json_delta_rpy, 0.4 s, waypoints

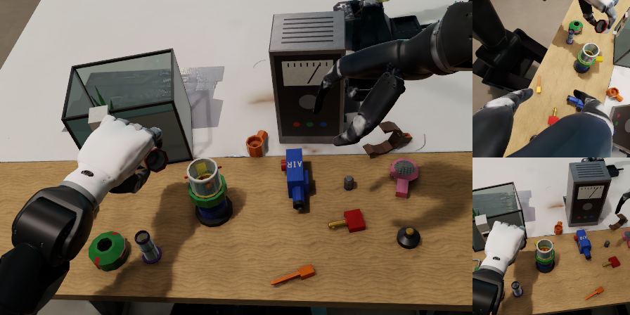R 430 -157 257, -36 60 -72, 87 49 -2, 53, tips -18 67 182, -20 141 190, -26 87 129, -44 91 126, -64 96 121. L 447 116 144, 47 -10 -87, 82 -32 48, 35, tips 10 93 158, 9 157 163, 19 114 109, 37 109 105, 54 114 103. Camera 12 -189 710, 60 23 -76, 19 -97 -14

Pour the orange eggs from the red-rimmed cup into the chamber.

{"right": {"position": {"x": 0.1, "y": -0.1, "z": 0.0}, "rotation": {"roll": -0.1, "pitch": 0.0, "yaw": -0.1}, "grip": 0.67, "thumb": {"thumb_x": 0.0, "thumb_y": 0.6, "thumb_z": -0.1}, "index": {"index_x": -0.1, "index_y": -0.4, "index_z": 0.0}}, "left": {"position": {"x": -10.0, "y": 49.7, "z": -20.3}, "rotation": {"roll": -10.9, "pitch": 5.7, "yaw": 3.2}, "grip": 0.00, "thumb": {"thumb_x": 0.0, "thumb_y": -0.1, "thumb_z": 0.0}, "ring": {"ring_x": 0.0, "ring_y": 0.0, "ring_z": -0.1}}}
